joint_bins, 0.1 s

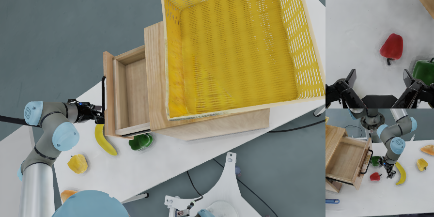R joints 145 -110 -97 -64 75 83, 500 370 134, 20 -15 -97, -46 -89 4, 88. Camera 350 -251 887, 20 43 -88, 9 -90 -42

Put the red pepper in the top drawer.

130 125 125 128 121 142 254
